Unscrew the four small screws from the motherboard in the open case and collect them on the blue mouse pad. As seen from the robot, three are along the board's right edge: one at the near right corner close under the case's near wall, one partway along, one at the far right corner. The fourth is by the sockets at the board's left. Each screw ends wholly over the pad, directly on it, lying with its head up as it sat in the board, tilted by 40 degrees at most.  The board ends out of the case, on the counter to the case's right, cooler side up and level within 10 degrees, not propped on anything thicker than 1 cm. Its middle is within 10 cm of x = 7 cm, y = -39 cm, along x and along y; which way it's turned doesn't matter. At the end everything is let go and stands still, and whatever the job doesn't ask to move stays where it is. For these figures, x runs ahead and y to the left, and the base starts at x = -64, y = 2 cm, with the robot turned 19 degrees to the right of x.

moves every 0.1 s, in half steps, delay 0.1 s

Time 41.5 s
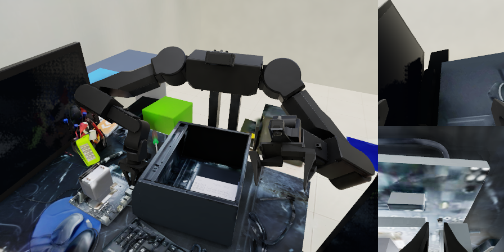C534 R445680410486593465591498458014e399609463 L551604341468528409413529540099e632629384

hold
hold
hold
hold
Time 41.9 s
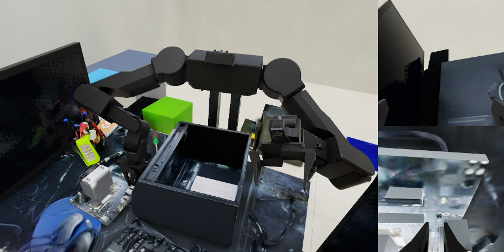C534 R445680409486593465591497458014e399608463 L551604341468528409413529540099e632629384

R502506499
R504512501501498497500
R505514503
R497512503
R497512503
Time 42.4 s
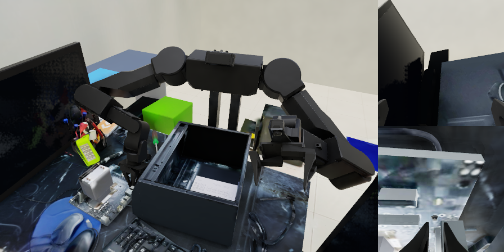C534 R446681408488593464591496459014e399609463 L551604341468528409413529540099e632629384

R500500500500500500500
R500500500
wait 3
R501504502
R501504502500500500495
R501502502500500500495
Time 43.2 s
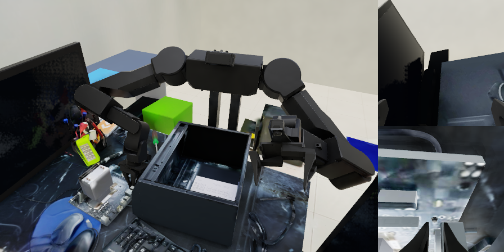C534 R446681408488593464591496459011e399609462 L551604341468528409413529540099e632629384

R499504503500500500494
R499504504502500499495
R497504505
hold
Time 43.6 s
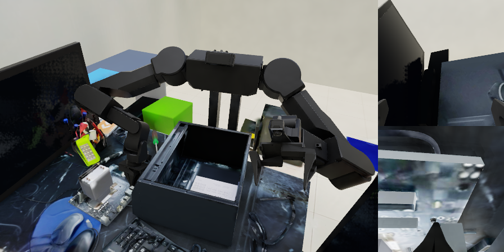C534 R446681408488593464591496459000e399609462 L551604341468528409413529540099e632629384

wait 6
R500498500500500500515
R500498500500500500515
R500468506501500502512
R501438515
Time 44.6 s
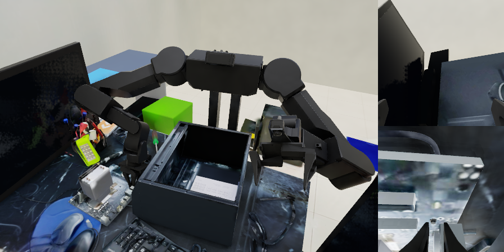C534 R445681409487593467591498458015e399608463 L551604341468528409413529540099e632629384

R506452504494498500500
R502486499
R499514504
R497516503
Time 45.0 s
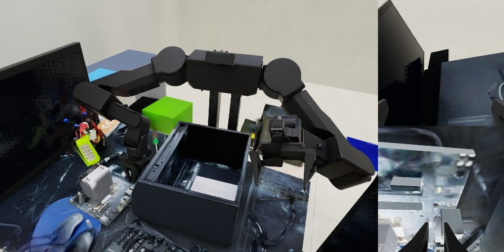C534 R447677410488593464591496459015e398606463 L551604341468528409413529540099e632629384

R494514502
R496516501503502501500
R494514500
R497510499
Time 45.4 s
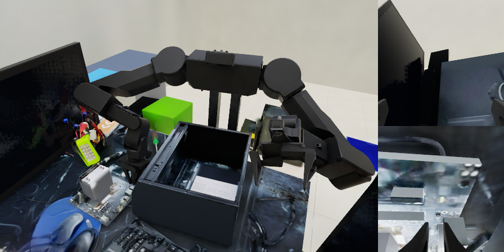C534 R445679411487593465591497458015e399607464 L551604341468528409413529540099e632629384

R502506499
R504502499e499494492
R504502499e499492492
R501498496
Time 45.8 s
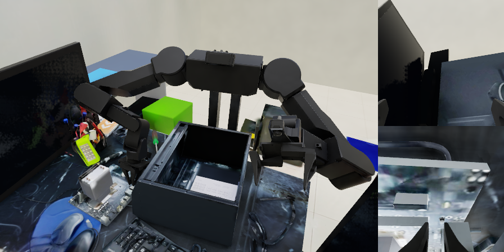C534 R446681412487593467591497458015e399607464 L551604341468528409413529540099e632629384

R499494490
R500496494
R503496495
R503498497
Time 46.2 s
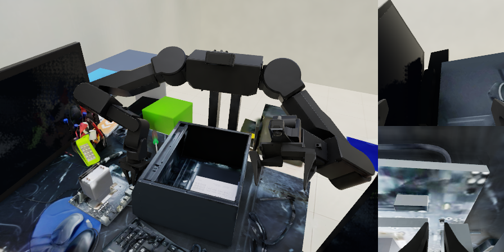C534 R445680411487593465591497458015e399607463 L551604341468528409413529540099e632629384

R503500497
hold
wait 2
R501506497
R501512496499502498500
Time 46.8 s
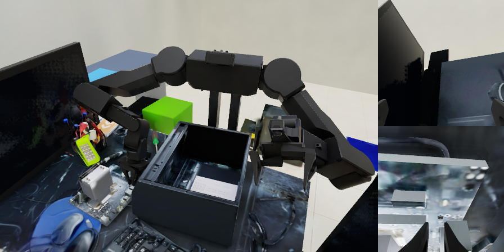C534 R445680410487593465591497458015e399607463 L551604341468528409413529540099e632629384

R500514494
R498512501
R499510503
R501510502
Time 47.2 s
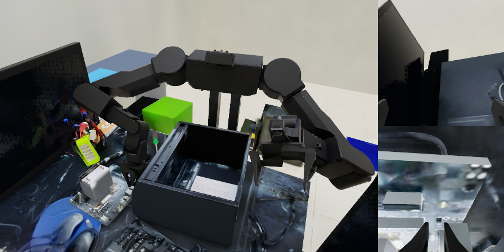C534 R445681409487593464591496458015e399608462 L551604341468528409413529540099e632629384

R499512504
R502510506
R500510506
R502510506
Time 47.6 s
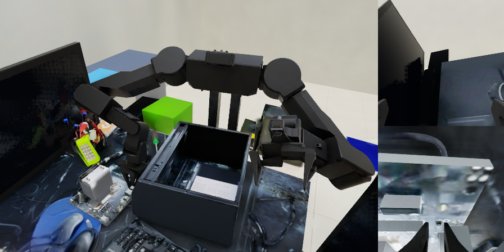C534 R445682409487593464591496458015e399608462 L551604341468528409413529540099e632629384

R502510506
R502510506e501496496
R502510506e501496496
R500500500500500500500
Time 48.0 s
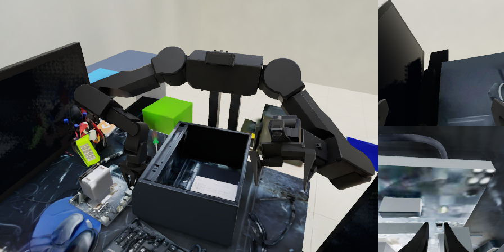C534 R445683408487592464590496457015e399608462 L551604341468528409413529540099e632629384

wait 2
R503502503
R503504503
R503504503
R503504503502500499495
R503504503502500499495
R503504503502498499493
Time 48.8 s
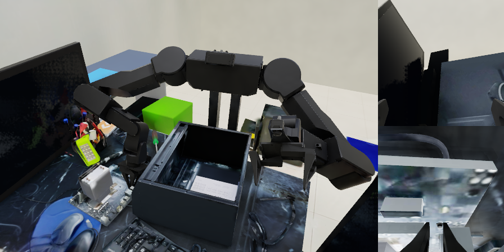C534 R445683408486592464590497457009e399607462 L551604341468528409413529540099e632629384

R501504504502500499495
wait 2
R501504502
R501504502500500500504
hold
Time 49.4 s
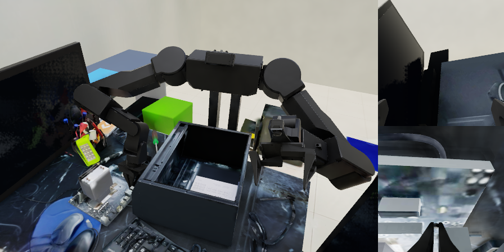C534 R445683408487592463590496457005e399608461 L551604341468528409413529540099e632629384

hold
hold
R499500503503484501500
R499498504503468503500
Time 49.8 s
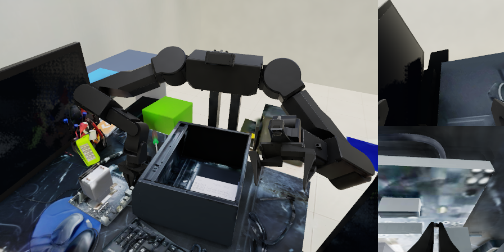C534 R445683408488592463592497461005e399606461 L551604341468528409413529540099e632629384

R499500509504462505500
R495500510502464506500
R495498510503464503500
R495498510504464505500
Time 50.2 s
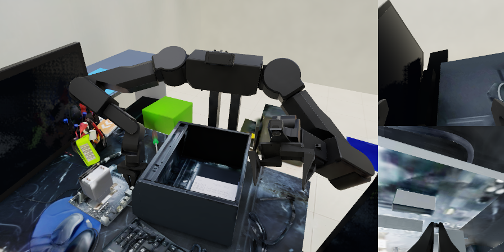C534 R446683408496592461600500491005e397597460 L550604341468528410413529540099e632629384

R492500509502466506500
R492500509502466506500
R495500510502464506500
R493500511501466504500e494488532
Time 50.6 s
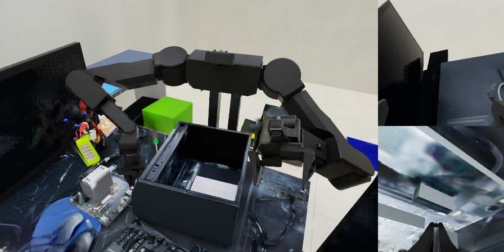C534 R446683408502592461599504515005e397593462 L550604341468528410413529540099e632629384

R492500509500466506500e494496538
R493504511498468507500
R492502509498468507500
R492502509499468509500
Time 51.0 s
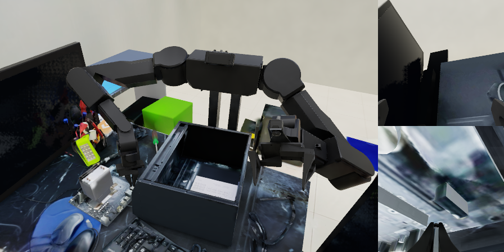C534 R446682408509592461589510544005e396591465 L550604341468528410413529540099e632629384

R491502509499468509500
R491500509498468507500e496494527
R491502509496468508500e497498528
R491504511496470506500
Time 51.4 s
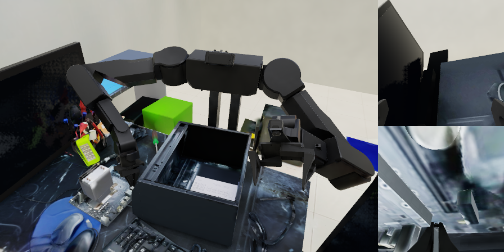C534 R447682408514591461574517565005e396589466 L550604341468528410413529540099e632629384

R491502509496468506500
R491502509496466508500
R488500508499482504500
R490500508504492507500e501482489
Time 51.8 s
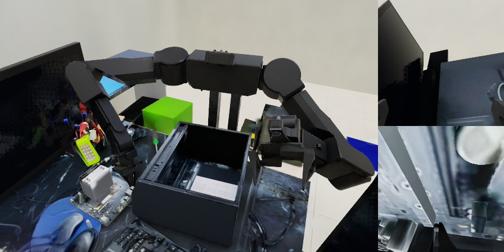C534 R447682409519590462561520577005e396586466 L550604341468528410413529540099e632629384

R491494505
R493486504
R493476504
R491470503e494502551
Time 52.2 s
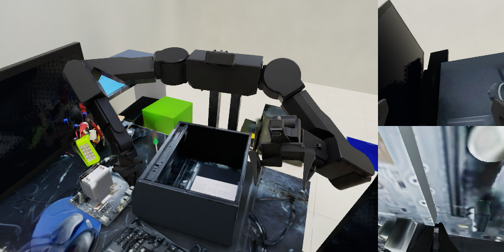C534 R447682409518591463559520578005e396585465 L551604341468528409413529540099e632629384

R490474501e494504546
R494486502495504497500
R499492504
R499492503
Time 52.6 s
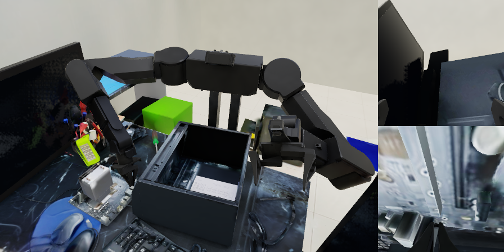C534 R446680409518591463560520577005e395585468 L551604341468528409413529540099e632629384

R497490503
R497490503
R496492501
R496494499
hold
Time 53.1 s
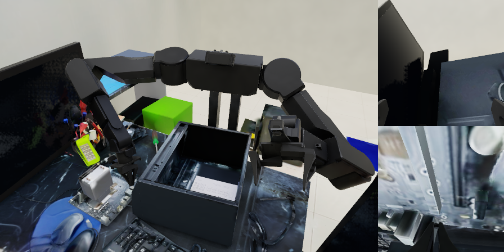C534 R446679409518591462560520577005e395585469 L551604341468528409413529540099e632629384

hold
hold
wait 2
R498456501
R499414503
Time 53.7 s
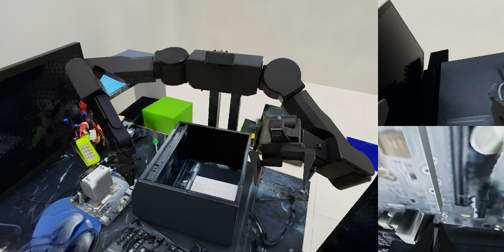C534 R445677410517592464559519578005e395583473 L551604341468528409413529540099e632629384

R498384494
R502386493e503476573
R492400488e505484559
R482414483
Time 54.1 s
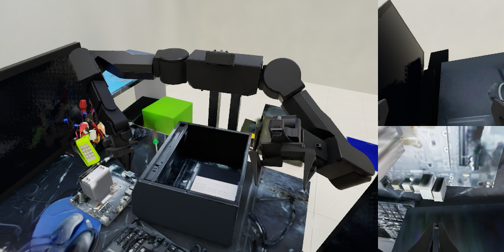C534 R444655410518591463560520578005e396577484 L551604341468528409413529540099e632629384

R458438474499514498500
R440450459501526497500
R448478471502520499500
R445490468502518499500
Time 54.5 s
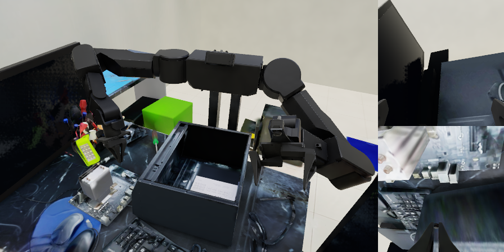C534 R437646406516592463567517572005e396575489 L551604341468528409413529540099e632629384

R439498468505522496500
R427498457503526497500
R428500454505524496500
R432502453506524498500
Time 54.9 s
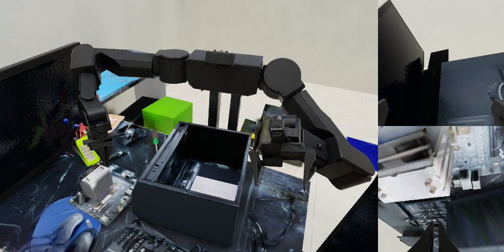C534 R424647401513593465579511560005e396575487 L551604341468528409413529540099e632629384

R433500449504522499500
R433500450505522496500
R431500449505524496500
R433500449503522497500e497510459
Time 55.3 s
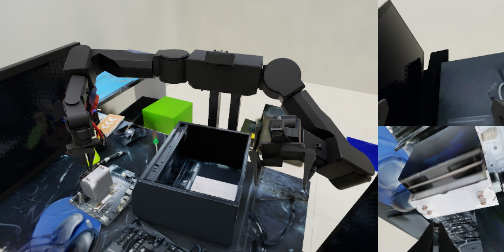C534 R413648395511594467587507549005e396575483 L551604341468528409413529540099e632629384

R433504450505522496500e497512459
R434516454506526494500
R440518459507522496500
R443528462508520497500
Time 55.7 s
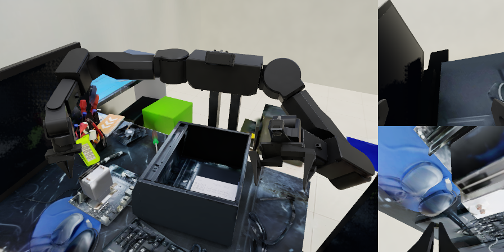C534 R399648387508594468594504534005e396576475 L551604341468528409413529540099e632629384

R443542462507518496500
R458542468507514496500
R460552473506508498500
R464562474
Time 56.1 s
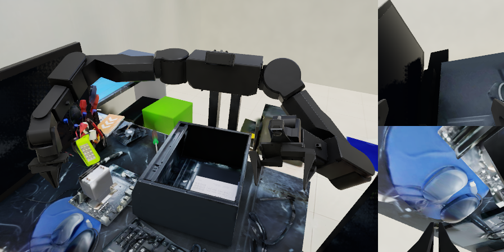C534 R391653382508595468596501527005e396578468 L551604341468528409413529540099e632629384

R466566480
R471570482
R472572480
R473580483
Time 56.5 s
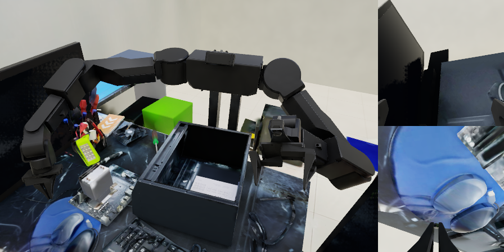C534 R385665379509594468596500527005e397582460 L551604341468528409413529540099e632629384

R478574484
R479560486
R481550487
R488544489
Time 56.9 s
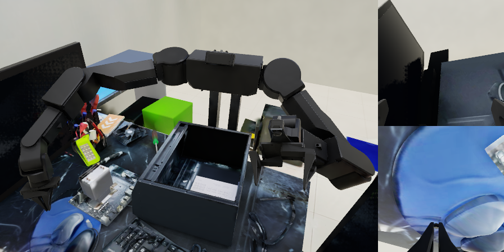C534 R381675377509595469596500526005e399588452 L551604341468528409413529540099e632629384

R492538490e510530473
R497534491
R502524487
R504520486
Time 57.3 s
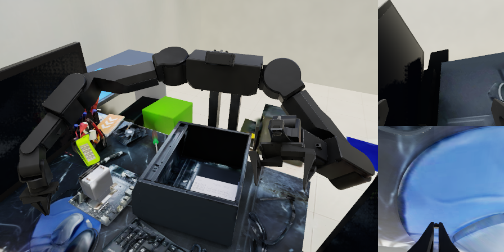C534 R378680377508595470597500526005e400592449 L551604341468528409413529540099e632629384

R509522489
R510528492
R510524492
R510520491
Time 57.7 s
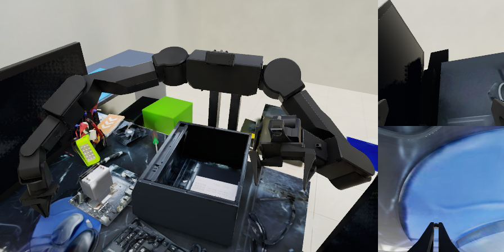C534 R378682377508595470597500526005e400593448 L551604341468528409413529540099e632629384

R511518490
R512516492502500499514
R512514492502500499511
R514512491500498500507
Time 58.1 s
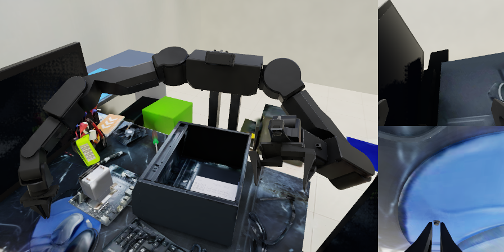C534 R377683377507595470597501525015e401593447 L551604341468528409413529540099e632629384

R516512491
R515512493
R514508491
R510504492
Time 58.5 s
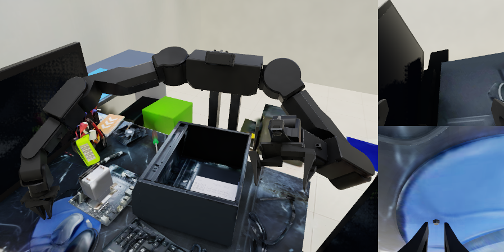C534 R379685376507595471597501526015e401594446 L551604341468528409413529540099e632629384

R503500495
hold
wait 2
R501460504
R504418505
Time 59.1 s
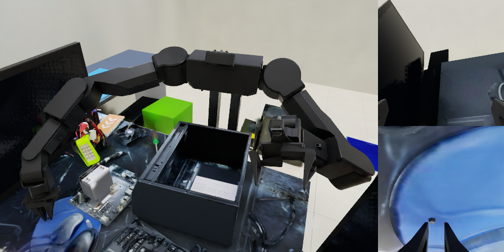C534 R381683377507596473596500527015e400592448 L551604341468528409413529540099e632629384

R506414506501510497500
R497438516508524497500
R511480528515526495500
R520490529517526494500
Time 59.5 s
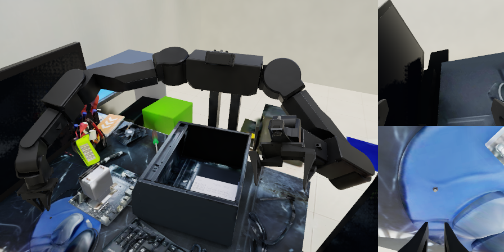C534 R382673378505597478599497512015e399588452 L551604341468528409413529540099e632629384

R515490533518528496500
R513486534518530496500
R513486534518530496500
R514488531518528496500
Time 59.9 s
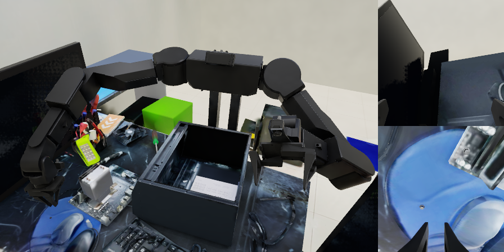C534 R386673384505600493599494486015e398587454 L551604341468528409413529540099e632629384

R513490534517528494500
R511490532518528496500
R509490535518530496500
R513490532518530496500
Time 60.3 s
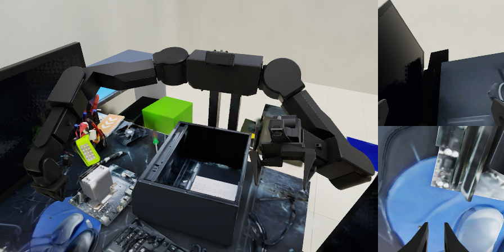C534 R389673389508600504594494467015e398586454 L551604341468528409413529540099e632629384

R513490532518528496500
R514490529518528496500
R514494525518528496500
R513498521518528496500
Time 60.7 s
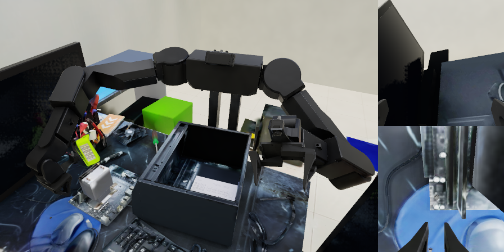C534 R392672396514598517582499443015e398586454 L551604341468528409413529540099e632629384

R510510511510516499500
R508520499
R505524503
R504526507e505498484
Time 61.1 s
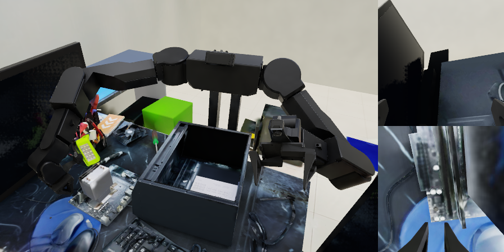C534 R394675397515597519580500440015e399586452 L551604341468528409413529540099e632629384

R499520504502502499500e504494482
R492510502
R494504494501504502500
R497506497
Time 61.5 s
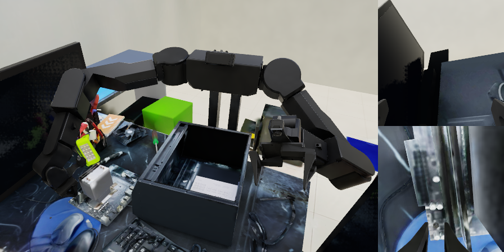C534 R394679398515597521580500440015e399587450 L551604341468528409413529540099e632629384

R497508497
R496506501
R495504504
hold
